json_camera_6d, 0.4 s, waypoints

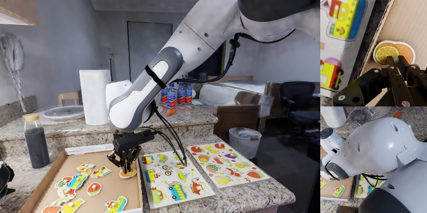R -132 246 612, 1 96 27, -80 17 -57, 12. Camera 413, 0 -97 -25
{"arm": {"position": [-0.132, 0.246, 0.612], "rotation": [0.594, 0.214, -0.776, -0.805, 0.171, -0.568], "gripper": 0.012}}

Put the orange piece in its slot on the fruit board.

{"arm": {"position": [-0.136, 0.194, 0.597], "rotation": [0.594, 0.196, -0.780, -0.804, 0.152, -0.575], "gripper": 0.000}}
